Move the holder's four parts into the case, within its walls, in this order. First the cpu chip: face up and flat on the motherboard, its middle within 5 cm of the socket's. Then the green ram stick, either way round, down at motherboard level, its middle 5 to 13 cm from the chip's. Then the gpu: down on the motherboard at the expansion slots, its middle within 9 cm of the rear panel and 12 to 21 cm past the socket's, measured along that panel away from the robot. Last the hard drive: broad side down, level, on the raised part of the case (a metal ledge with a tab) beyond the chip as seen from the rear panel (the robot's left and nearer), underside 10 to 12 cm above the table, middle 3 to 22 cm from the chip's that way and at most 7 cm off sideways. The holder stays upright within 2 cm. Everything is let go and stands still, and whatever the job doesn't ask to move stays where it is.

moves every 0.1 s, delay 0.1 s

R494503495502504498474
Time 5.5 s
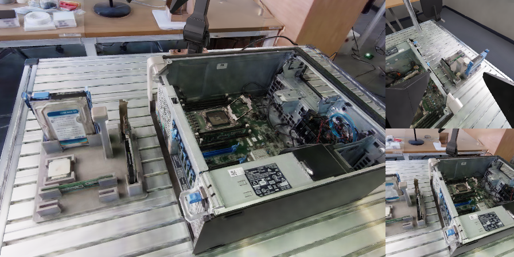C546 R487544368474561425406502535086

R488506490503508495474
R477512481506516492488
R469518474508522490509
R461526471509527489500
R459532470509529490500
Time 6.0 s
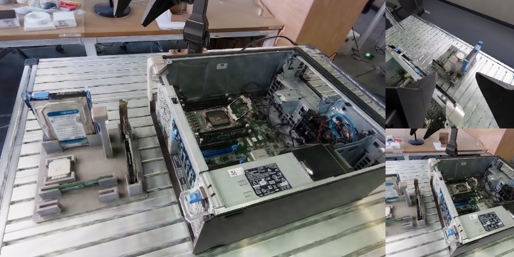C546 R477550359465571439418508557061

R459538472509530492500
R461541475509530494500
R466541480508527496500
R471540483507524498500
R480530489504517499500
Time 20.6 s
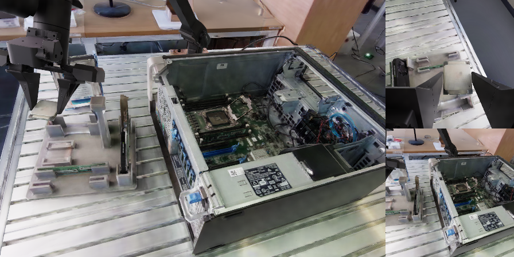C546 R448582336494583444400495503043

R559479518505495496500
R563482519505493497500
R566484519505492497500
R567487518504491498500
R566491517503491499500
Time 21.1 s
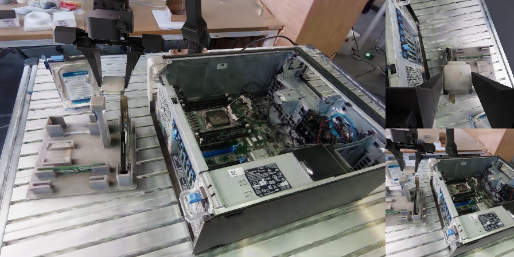C546 R480572345505587451400500491043

R562494516502491500500
R560497515502491499500
R557502516502492499500
R556507517503492500500
R555518521505493500500
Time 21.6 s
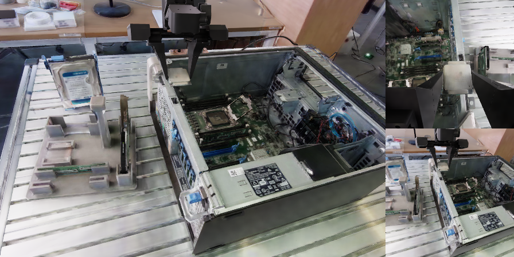C546 R510572354512589456403501476043

R554525523507494500500
R547535527509496501500
R541538530509498502500
R527543527509501503500
R516544522507502504500
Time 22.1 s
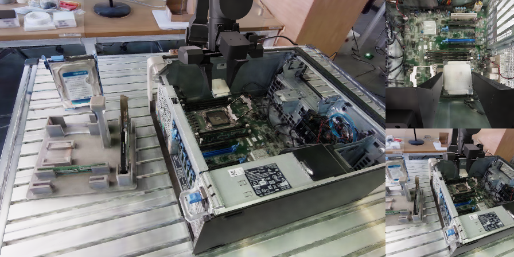C546 R532588368512595470405502470043

R507542514504502503500
R504540508502501502500
R503532503
R502525502
R501513501
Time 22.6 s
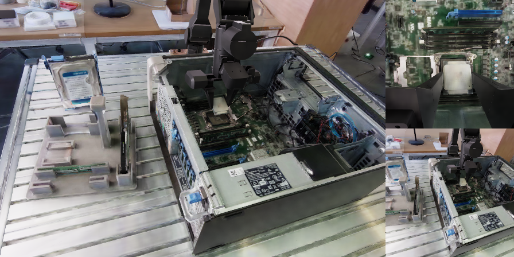C546 R534606372508596474404500471043

R501504500
hold
hold
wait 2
R500504499500500500508
R500507499
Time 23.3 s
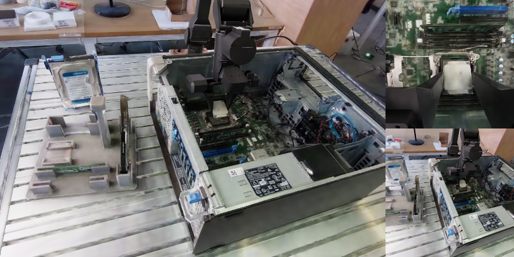C546 R534607372508596473404500471043

R500510499
R501511499
R501511498
R500510499
R500506500
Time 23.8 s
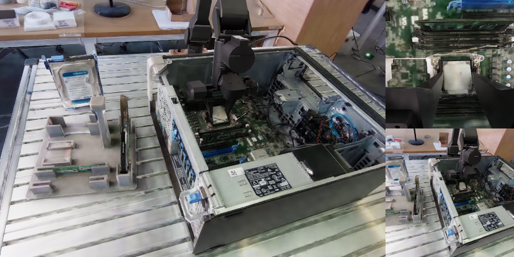C546 R534612371508596473404500471043

R500502500
R500502501501501499514
R500502501501501499510
R500502502
hold
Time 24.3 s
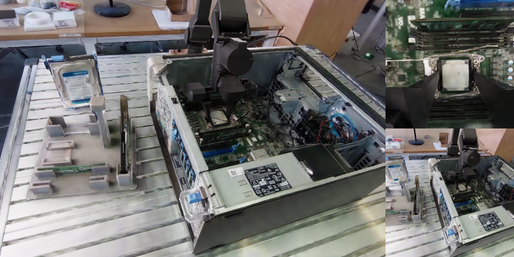C546 R534613371508596473404500472053

hold
hold
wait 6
R499492499
R499485498
R499472495
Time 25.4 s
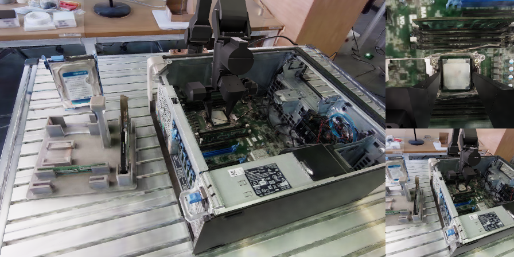C546 R534610371508596474404501472051

R499465493499501499500
R497457485496502498500
R496455479494503497500
R488452472492507498500
R480452468490510498500
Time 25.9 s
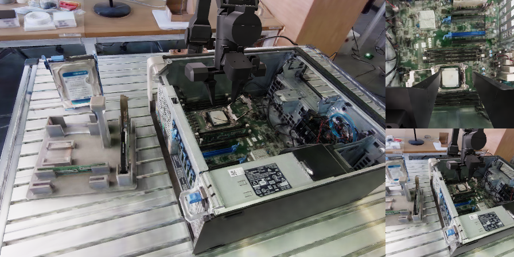C546 R532590362510594467403502477051

R470453465489513499500
R464455465489514500500
R457464468491517501500
R453472472492519501500
R447484475495521501509
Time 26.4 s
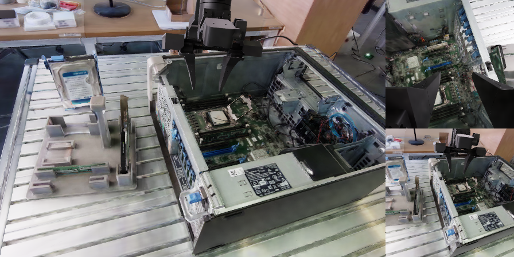C546 R516572346501587452400501500051

R444492476496522501509
R443501477497522501500
R441507478497523500500
R440512478496523500500
R438515477495523500500
